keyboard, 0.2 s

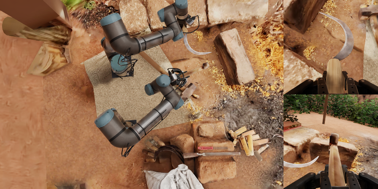R 301 1706 122, 83 44 33, 44 -17 -88, 33. L 298 1822 465, 18 94 -27, -72 -6 -69, 37. Camera 2050, 0 100 -1, 100 0 0

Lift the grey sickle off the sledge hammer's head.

R> s1 x33 L> x37
